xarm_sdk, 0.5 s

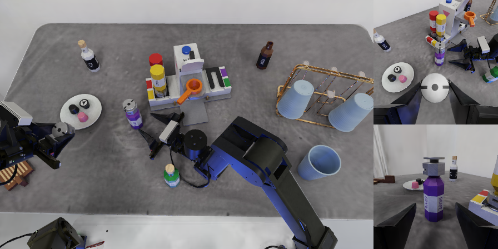R 347 135 53, 53 85 0, 85 -53 0, 60. L 234 294 225, 65 -45 -62, -56 -83 1, 39. Camera -1 -3 726, 46 2 -89, 2 -100 -1
right.set_servo_cartesian([347.2, 135.2, 53.0, -149.9, -89.7, 28.1])
right.set_gripper_position(542)
left.set_servo_cartesian([234.2, 293.8, 224.6, 178.8, -52.0, -33.0])
left.set_gripper_position(354)

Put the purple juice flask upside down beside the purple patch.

right.set_servo_cartesian([359.5, 161.7, 50.4, -146.8, -89.8, 25.3])
left.set_servo_cartesian([234.3, 293.9, 224.7, 178.8, -52.0, -32.9])
left.set_gripper_position(0)
